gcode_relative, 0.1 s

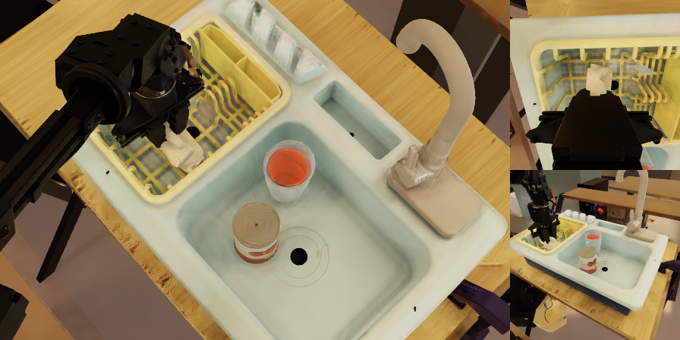R 272 116 82, -2 1 -100, 100 -5 -2, 11. Camera 123 -168 733, 26 27 -93, 72 -70 0

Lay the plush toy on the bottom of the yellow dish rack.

G91 G1 X-0.2 Y0.2 Z-1.0 A0.0 B0.0 C0.0 S0.1
